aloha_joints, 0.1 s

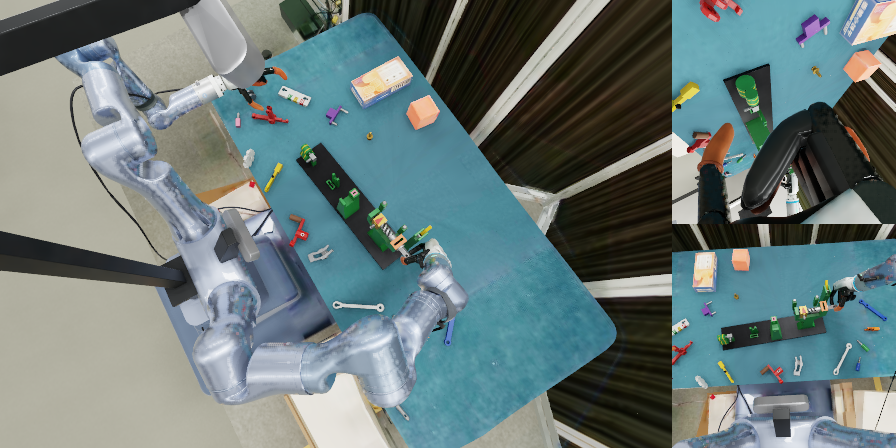R joints 81 -55 -1 -72 150 29 -173, 420 -209 157, -49 65 -58, 82 11 -57, 19, tips -35 95 111, -58 113 138, -43 77 79, -57 76 66, -73 78 56. L joints -5 -63 -4 -100 85 86 1, 331 386 200, 46 -63 -63, 87 16 47, 101, tips 20 67 139, 30 160 140, 30 83 80, 44 81 69, 59 84 56. Camera 197 -224 1051, 12 20 -97, 87 -50 0
[-0.087, -1.092, -0.068, -1.753, 1.484, 1.496, 0.022, 1.00, 0.020, 0.067, 0.139, 0.030, 0.160, 0.140, 0.030, 0.083, 0.080, 0.044, 0.081, 0.069, 0.059, 0.084, 0.056, 1.420, -0.956, -0.014, -1.260, 2.613, 0.504, -3.021, 0.19, -0.035, 0.095, 0.111, -0.058, 0.113, 0.138, -0.043, 0.077, 0.079, -0.057, 0.076, 0.066, -0.073, 0.078, 0.056]

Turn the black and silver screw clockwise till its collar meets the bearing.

[-0.087, -1.092, -0.068, -1.753, 1.484, 1.496, 0.022, 1.00, 0.020, 0.067, 0.139, 0.030, 0.160, 0.140, 0.030, 0.083, 0.080, 0.044, 0.081, 0.069, 0.059, 0.084, 0.056, 1.426, -0.955, -0.021, -1.262, 2.610, 0.492, -3.014, 0.25, -0.035, 0.096, 0.111, -0.058, 0.112, 0.138, -0.043, 0.077, 0.079, -0.057, 0.076, 0.066, -0.073, 0.078, 0.056]
